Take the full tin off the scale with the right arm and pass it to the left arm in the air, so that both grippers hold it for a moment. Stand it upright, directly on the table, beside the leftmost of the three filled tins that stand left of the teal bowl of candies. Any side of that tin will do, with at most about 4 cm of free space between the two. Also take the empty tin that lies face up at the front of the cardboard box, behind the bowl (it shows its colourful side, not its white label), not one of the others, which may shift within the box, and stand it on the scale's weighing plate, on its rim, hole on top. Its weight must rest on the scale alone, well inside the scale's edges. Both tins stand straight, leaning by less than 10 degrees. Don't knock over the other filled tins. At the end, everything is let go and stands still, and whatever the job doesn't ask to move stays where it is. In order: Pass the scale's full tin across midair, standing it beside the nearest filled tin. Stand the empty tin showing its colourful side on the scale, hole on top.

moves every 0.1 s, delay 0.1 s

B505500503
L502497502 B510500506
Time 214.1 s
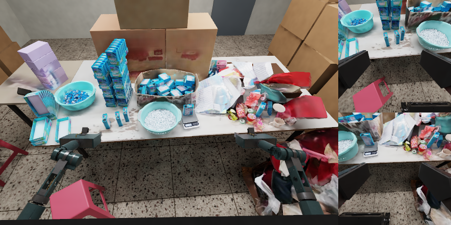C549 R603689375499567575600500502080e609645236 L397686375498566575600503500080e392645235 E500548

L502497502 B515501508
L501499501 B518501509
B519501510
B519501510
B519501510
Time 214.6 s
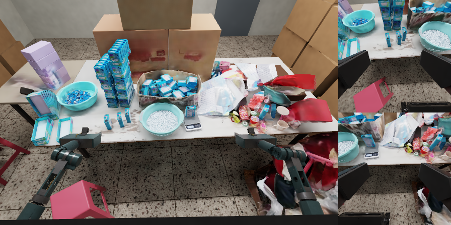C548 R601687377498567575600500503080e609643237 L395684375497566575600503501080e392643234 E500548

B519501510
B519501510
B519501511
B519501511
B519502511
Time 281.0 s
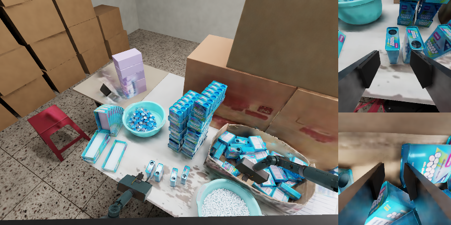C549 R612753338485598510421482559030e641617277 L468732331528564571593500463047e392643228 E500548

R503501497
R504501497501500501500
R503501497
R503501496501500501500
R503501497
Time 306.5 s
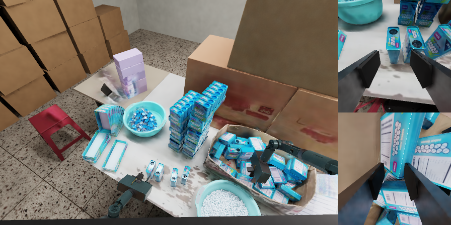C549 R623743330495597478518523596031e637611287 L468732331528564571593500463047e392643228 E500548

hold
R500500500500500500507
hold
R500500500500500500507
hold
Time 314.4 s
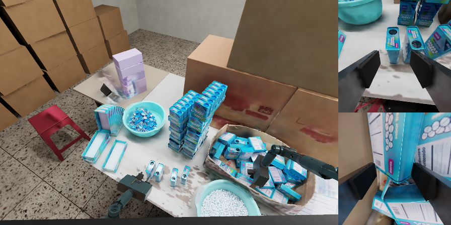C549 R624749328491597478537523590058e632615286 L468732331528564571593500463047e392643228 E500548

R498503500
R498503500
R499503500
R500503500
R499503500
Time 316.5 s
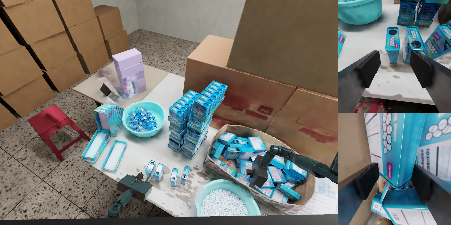C549 R624751328491597478537524590049e628616287 L468732331528564571593500463047e392643228 E500548

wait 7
R500499500
R500497500
R500496500
R499496498
R500495498500500500507
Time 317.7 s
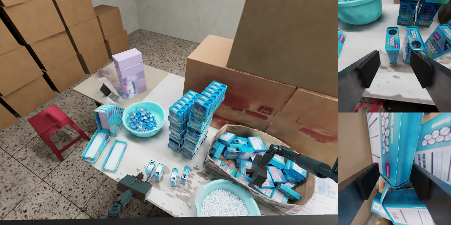C549 R623750329490597479537523590047e630615287 L468732331528564571593500463047e392643228 E500548

R500495498
R500500500500500500507
R500500500
R500499500500500500507
R500499500
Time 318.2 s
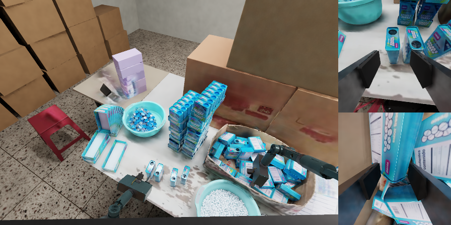C549 R624749328491597479537523590043e633615286 L468732331528564571593500463047e392643228 E500548

R499500499500500500507
hold
hold
hold
R501500498499502500521
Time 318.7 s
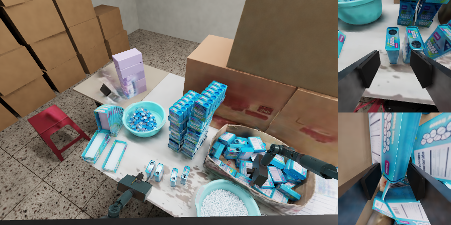C549 R623748328490597479537523590041e634615285 L468732331528564571593500463047e392643228 E500548

R501500496499503499521
R499503496500504499506
R497505497501504500500
R498504498
R499504498500502500500
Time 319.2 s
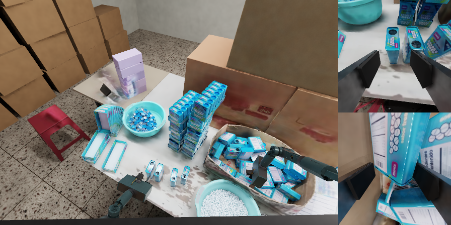C549 R622750326490597479542523588062e634615284 L468732331528564571593500463047e392643228 E500548

R498505498500504499500
R498504498500503499500
R497503498500502500500
R498504498
R499503499500501500500
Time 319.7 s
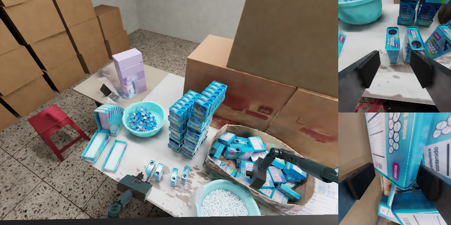C549 R622752325490597480546522586062e634616284 L468732331528564571593500463047e392643228 E500548

R498500499
R497497498
R498496498498500501495
R499495497497500502495
R497494497496501503494
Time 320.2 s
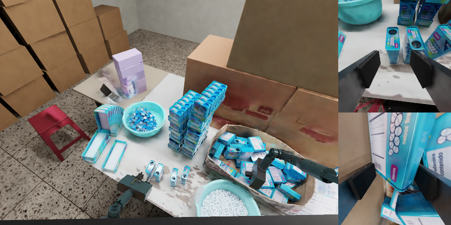C549 R621751324489597479547524585059e633616284 L468732331528564571593500463047e392643228 E500548

R497494497496502503495
R497497499498502502500
hold
hold
hold
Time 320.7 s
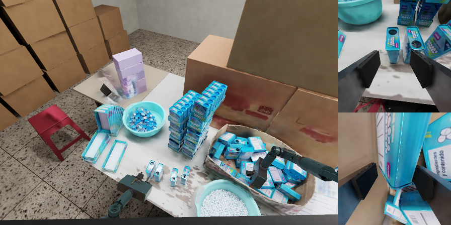C549 R620749324485596475548529583054e632616285 L468732331528564571593500463047e392643228 E500548

R499498499498499501495
R498497498496499501495
R497498499496500502492
R497499500497500502492
R497500500498500501492
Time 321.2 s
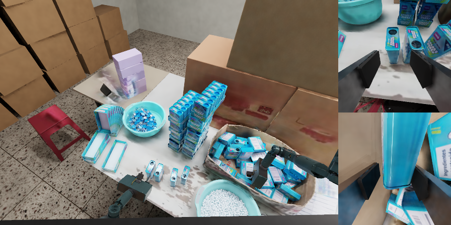C549 R620749322484594470547534581045e626616288 L468732331528564571593500463047e392643228 E500548

R497501501499500501492e487501508
R498501502500501501492
R498500502500501501492
R499500501499500500492e504503499
R499500501499500500495e504503498
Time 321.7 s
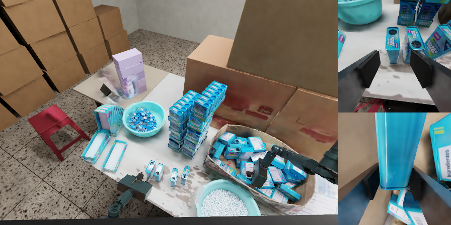C549 R620749322483593468547536581036e619615291 L468732331528564571593500463047e392643228 E500548

R501502500500500500492
R500500500500500500495
R500499500500500500495
R501500499500500500495
R501500499500500500506e496499503
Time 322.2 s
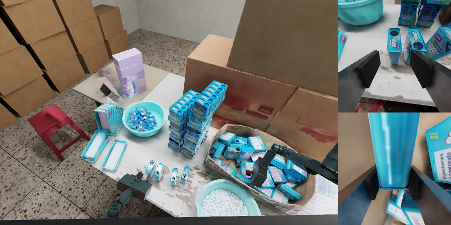C548 R615746327482593469548536580034e616614295 L463729338529564571593500462047e386641235 E500548

Re493498504
hold
hold
hold
hold
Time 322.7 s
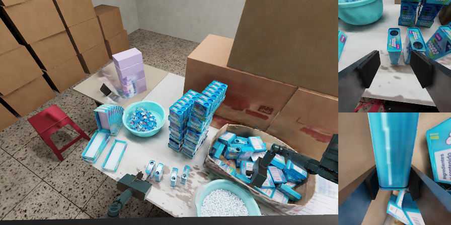C548 R615746327482593469548536580034e615613296 L463729338529564571593500462047e386641235 E500548

hold
hold
hold
hold
R501495502
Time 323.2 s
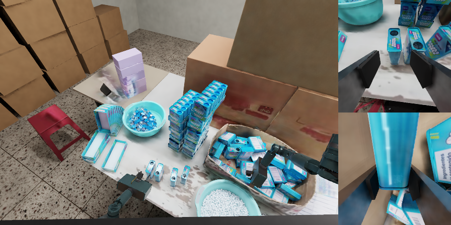C548 R615746327482593469548536580034e617613295 L463729338529564571593500462047e386641235 E500548

R502489503
R508488502
R505490502
R503489501501500499500
R503487500503500498500
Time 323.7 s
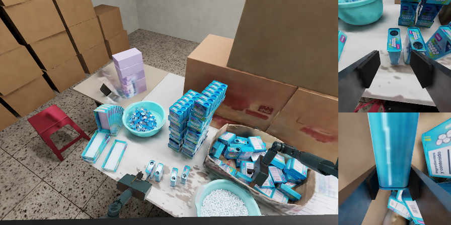C548 R615741328482593469547536580034e628611292 L463729338529564571593500462047e386641235 E500548

R504487499503499498500
R504487499503499498500
R504489500503500498500
R504488499503500498500
R503487499503500498500
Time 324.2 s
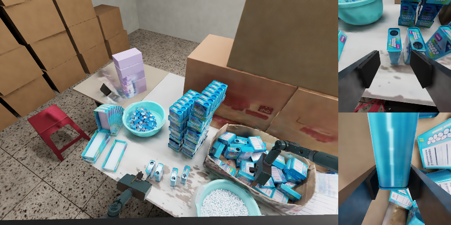C548 R616735328485596474548530582034e642605288 L463729338529564571593500462047e386641235 E500548

R504486500503500498500
R503486500503500498500
R503489499503500498500
R502495499
hold
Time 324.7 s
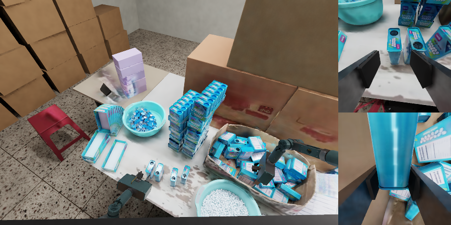C548 R617728328489597480549523584034e650599285 L463729338529564571593500462047e386641235 E500548

hold
hold
R508499497e505496498
R530498489503500499500e519485491
R556496475505500498500e534470481
R573493459505501497500e541461474
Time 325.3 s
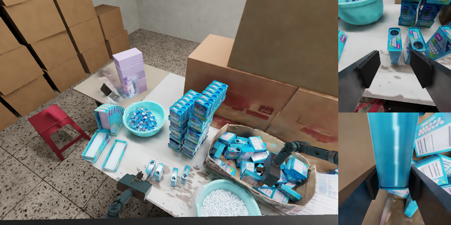C548 R625727325489598483549520585034e656594282 L463729338529564571593500462047e386641235 E500548

R574489450504503496500e539458470
R563487453502505496500e530463473
R540491465501504498500e518475481
R516497485e507490492
R503500496
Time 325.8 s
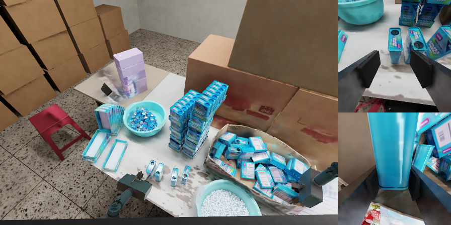C548 R656723304493599489555513582034e671577271 L463729338529564571593500462047e386641235 E500548

hold
hold
hold
R500506500500500500490
R500512499
R500515498
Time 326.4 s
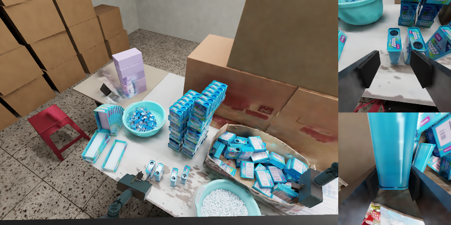C548 R655724305493599490555513582034e671578271 L463729338529564571593500462047e386641235 E500548

R500514498
R500514498
R500515498
R500515498
R499512498
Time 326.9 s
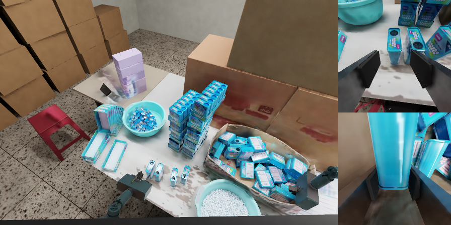C548 R655731304493599490555513582034e668583272 L463729338529564571593500462047e386641235 E500548

R499509498
R500508499
R500506500
R500507500
R500507500500499499522
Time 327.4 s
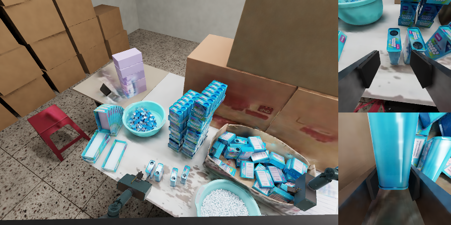C548 R655734304492599489556513582034e667586272 L463729338529564571593500462047e386641235 E500548

R500506500500499499522
R498504500500500500508
R499503497
R499503498
R498503499
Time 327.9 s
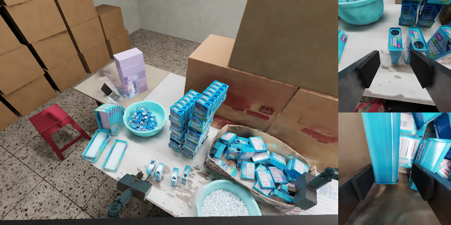C548 R657735305494599490554511583055e666587272 L463729338529564571593500462047e386641235 E500548

R498497499
R499491499
R498488499
R501486500
R500486500
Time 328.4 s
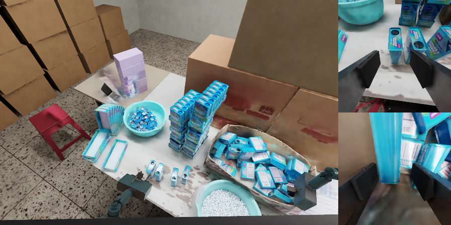C548 R655732304493599490555512583055e668584272 L463729338529564571593500462047e386641235 E500548

R500486500
R501488500
R501494500
hold
hold
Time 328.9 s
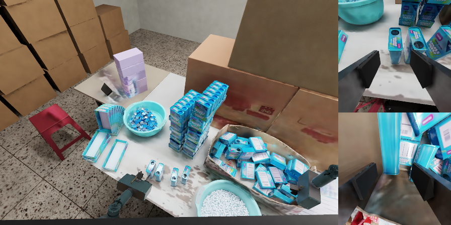C548 R655727304494599490555512583054e670579272 L463729338529564571593500462047e386641235 E500548

hold
R496500502500497501500e499501502
R483500511502489502500e496501508
R467500522504479503500e491502517
R452497531506471505500e486501525
R444493538508464505500e483498531
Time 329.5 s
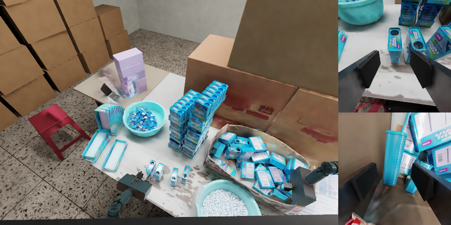C548 R646726310492599492535510593054e667579276 L463729338529564571593500462047e386641235 E500548

R441489542509459504500e479495536
R440485543510456503500e476492538
R443482542510455502500e475488537
R449480538510456500500e474485535
R459480533510461499500e476483530
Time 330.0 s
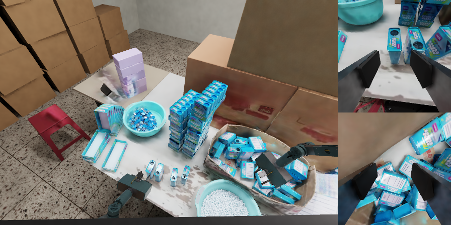C548 R616719331489599501457494590054e656575294 L463729338529564571593500462047e386641235 E500548

R467481528509467498500e479482525
R477484521506475498500e483486519
R486490512503485499500e490491511
R495497505502495499500e496497504
hold
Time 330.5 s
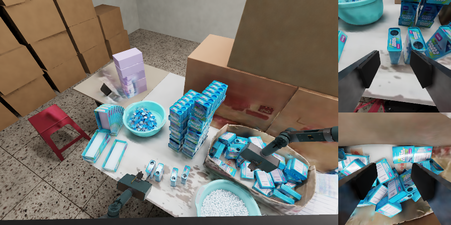C548 R602711342489599508421486559054e647569305 L463729338529564571593500462047e386641235 E500548

hold
hold
hold
R498503503e500505499
R492511511501498501500e496517499
R487522517502496501500e491531497
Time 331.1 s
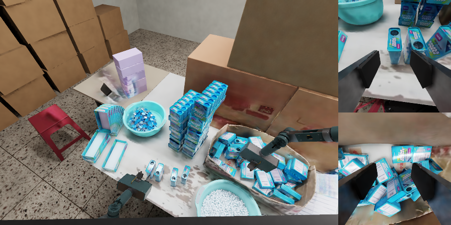C548 R601712343489599509420486558054e646571304 L463729338529564571593500462047e386641235 E500548

R485533518502496500500e486543494
R488540514e483550490
R494545505500500500500e482552485
R502548494498501499500e482550482
R507546484496502498500e483544481
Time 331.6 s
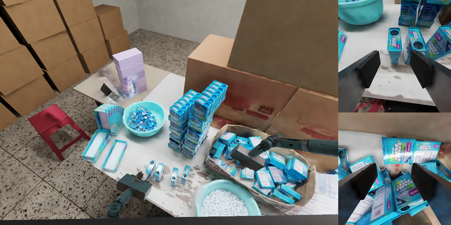C548 R597731350489599510417485554054e640592300 L463729338529564571593500462047e386641235 E500548

R509538480496502498500e487533483
R506524484497501499500e492520489
R502509493e497508495
R500502498
hold
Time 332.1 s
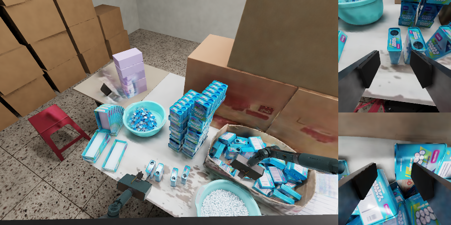C548 R600744344491599506418490556054e634605293 L463729338529564571593500462047e386641235 E500548

hold
hold
R499502500500500500460
R498503501499500499460
R497504502499499499466
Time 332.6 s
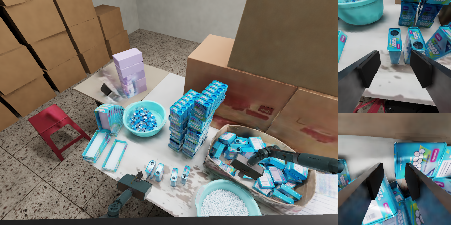C548 R600745344492599505418490556026e634606293 L463729338529564571593500462047e386641235 E500548

R497503502500499499481
R499502501
R498503501
R499504501
R499504500
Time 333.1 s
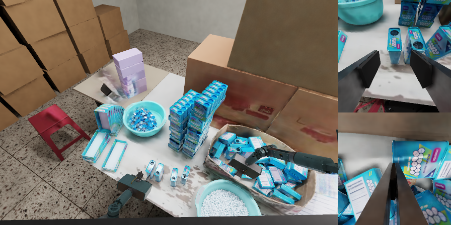C548 R599746345493600505417491556000e631607294 L463729338529564571593500462047e386641235 E500548

R499502500
R500503500
R501504500
R500503499
R500503499
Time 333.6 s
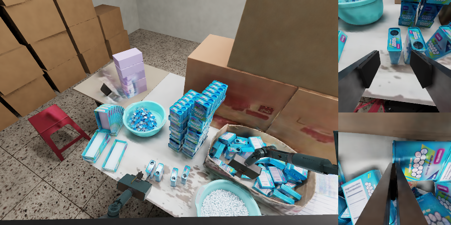C548 R599747345493600505417491556000e629608294 L463729338529564571593500462047e386641235 E500548

R502504499
R501503499
hold
hold
hold
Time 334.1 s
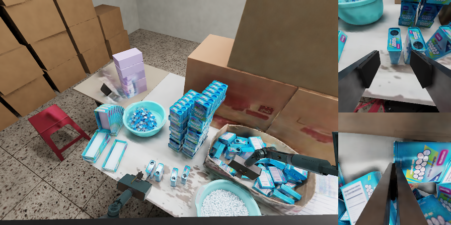C548 R599749345493600505417492555000e629609294 L463729338529564571593500462047e386641235 E500548

hold
R500502499
R500503498499499500500
R500503498
R500503500
R500503500
R500502500
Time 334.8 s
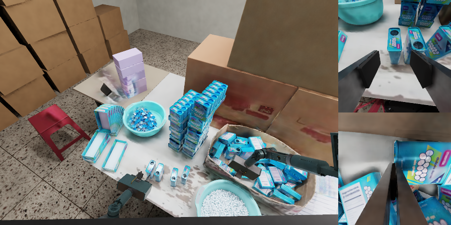C548 R600750345493600504417492555000e628610293 L463729338529564571593500462047e386641235 E500548

R502501499501500501500
R502501498
R502501498
R502501498501500502500
R503501498502500504500
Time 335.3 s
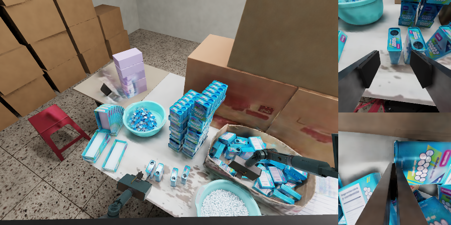C548 R600750345491599505417489555000e629610292 L463729338529564571593500462047e386641235 E500548

R504502497502500503500
R504501497501500502500
R503501496501500502500
R503501497502500502500
R503501497502500503500
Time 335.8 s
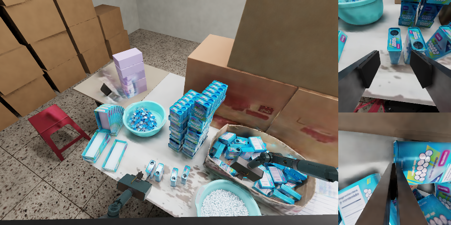C548 R600750344485598509418482554000e633611289 L463729338529564571593500462047e386641235 E500548

R503502497502500504500
R504502497502501503500
R504501497
R502501498
hold
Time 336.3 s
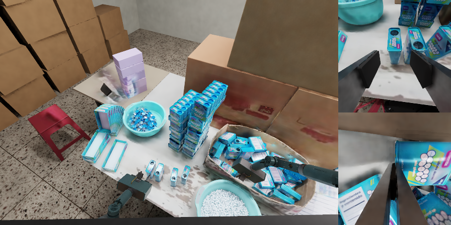C548 R601750343481597513419477554000e636612285 L463729338529564571593500462047e386641235 E500548

hold
hold
R502501498
R502501497500500501500
R501501498
R501501499
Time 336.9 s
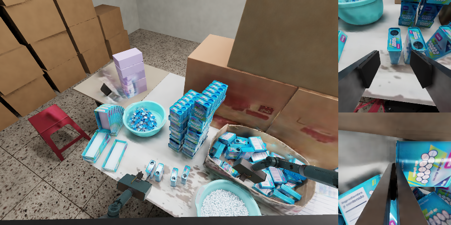C548 R602750343480597513419476554000e636612285 L463729338529564571593500462047e386641235 E500548

hold
hold
R501501498500499499500
R502501498
R501501498
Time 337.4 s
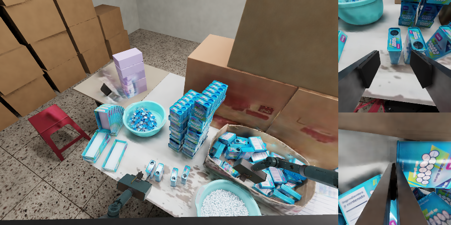C548 R602750343480597513419476553000e637612285 L463729338529564571593500462047e386641235 E500548

hold
hold
hold
R501501499
R501501499501501500500
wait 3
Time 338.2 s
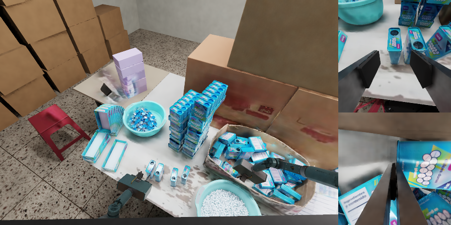C548 R602750342480597514419476554000e637612284 L463729338529564571593500462047e386641235 E500548

hold
R501500499499499500500
R501501498
hold
hold
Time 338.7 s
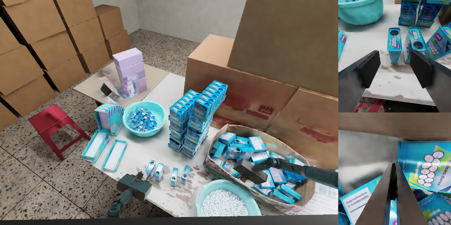C548 R603751342480597513419477554000e637612284 L463729338529564571593500462047e386641235 E500548

hold
hold
R501500500
R502500500
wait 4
R499500500499501500500
hold
